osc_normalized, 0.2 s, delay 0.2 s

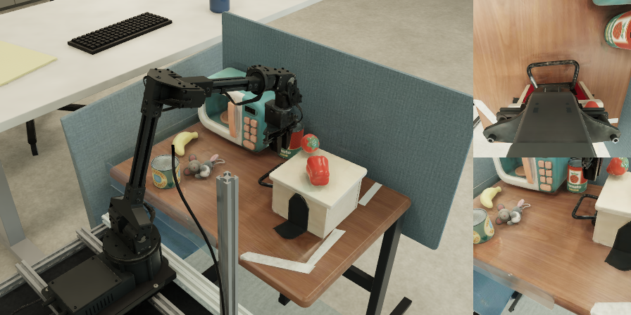R 370 -26 125, 0 1 -100, 100 1 0, 20. Camera -337 -606 734, 58 58 -58, 71 -71 0

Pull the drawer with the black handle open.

[0.002, -0.005, -0.079, -0.003, -0.002, 0.001, 0.31]
